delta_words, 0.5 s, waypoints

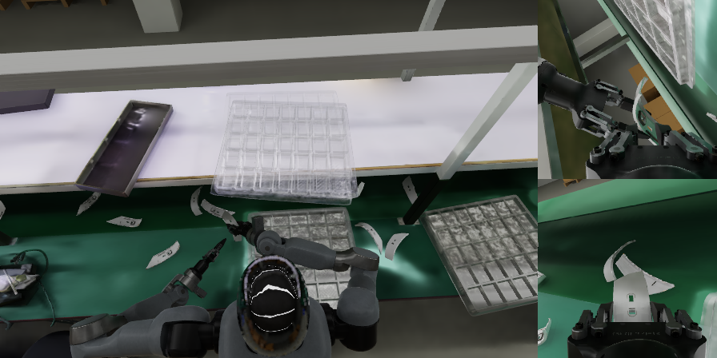R -193 1278 633, -58 58 58, 82 39 42, 48. L -225 1285 550, 58 4 81, -42 87 25, 23. Camera 1429, -2 83 56, 100 2 0

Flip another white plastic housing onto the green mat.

R left 34 down 39 near 56 tipaway 32 ccw 36 tipright 22 close 16 L left 88 down 5 away 44 tipnear 32 ccw 11 tipright 40 open 1
